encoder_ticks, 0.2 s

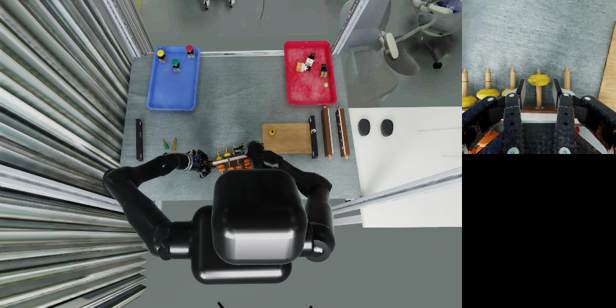R joints -38 -14 65 -90 36 48 55, 414 -28 47, 40 21 -89, 23 -97 -12, 40. L joints -54 40 -101 -86 -42 -16 -11, 334 126 16, 14 -60 -79, 97 24 0, 21. Camera 8 14 1247, 30 2 -96, 1 -100 -2
1618,1887,2787,1023,2461,2592,2675,40,1437,2505,904,1067,1575,1861,1920,21

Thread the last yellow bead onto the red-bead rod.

1612,1858,2761,947,2524,2609,2719,40,1437,2505,904,1067,1575,1861,1920,0
